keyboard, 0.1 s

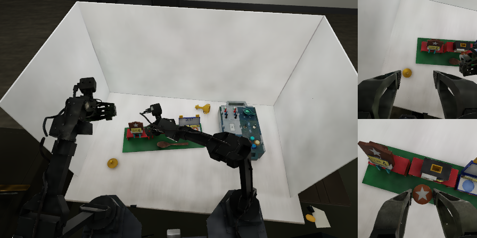R -99 881 554, -18 86 48, 94 1 34, 35. L -296 626 448, -8 89 45, 99 1 15, 50. Camera 1059, 0 82 57, 100 -1 0

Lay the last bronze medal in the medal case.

R> d6 r1 w1 e1 x35
